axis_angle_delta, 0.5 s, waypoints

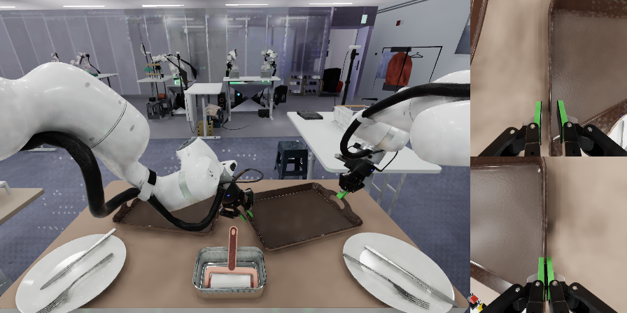R 608 -411 50, -14 48 -87, 24 -83 -50, 5. L 488 -29 51, 15 -48 -87, 26 -83 50, 23. Camera -113 -2 573, 90 2 -44, 2 -100 -1

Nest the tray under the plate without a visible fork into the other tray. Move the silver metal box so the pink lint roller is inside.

right position: 0.0 0.0 0.3; rotation: -0.01 -0.30 -0.95 0.1; gripper: 0.0
left position: 0.2 -0.2 0.3; rotation: 0.18 -0.25 -0.95 0.8; gripper: 0.0
